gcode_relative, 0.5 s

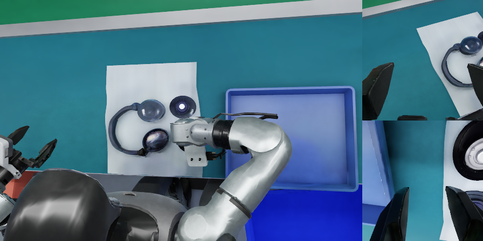R 199 -95 64, 10 -15 -98, -5 99 -15, 37. L 154 286 227, 75 -29 -60, -33 -94 3, 82. Camera 155 -192 850, 8 20 -98, 5 -98 -20

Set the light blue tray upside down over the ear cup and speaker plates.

T1 G91 G1 X-18.8 Y-49.7 Z-10.1 A-0.4 B0.6 C-0.6 S36.1
